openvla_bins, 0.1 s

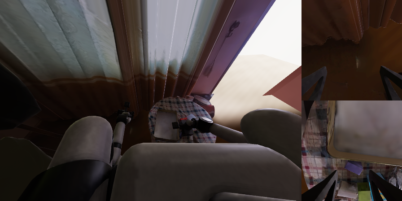R 238 243 649, -18 69 70, 2 -71 70, 52. L -223 117 784, -14 -3 99, 97 18 14, 89. Base. Camera 722, 0 -70 -72

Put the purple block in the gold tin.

129 127 128 129 135 140 148 128 128 128 128 128 128 254 128 128 128
